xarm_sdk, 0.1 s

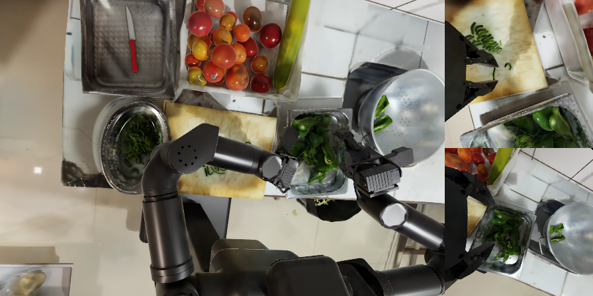R 360 -290 336, 21 -13 -97, -89 -44 -13, 103. L 278 -63 185, 1 0 -100, -29 -96 0, 39. Camera 385 339 1195, -8 -26 -96, 14 -96 25
right.set_servo_cartesian([360.2, -290.4, 335.6, -172.1, -12.0, -65.1])
right.set_gripper_position(849)
left.set_servo_cartesian([278.0, -63.2, 184.6, -179.8, -0.3, -16.9])
left.set_gripper_position(321)

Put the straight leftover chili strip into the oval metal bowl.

right.set_servo_cartesian([360.3, -290.5, 335.7, -172.1, -11.9, -65.2])
right.set_gripper_position(850)
left.set_servo_cartesian([295.6, -41.3, 184.7, -179.9, -1.3, -16.3])
left.set_gripper_position(310)
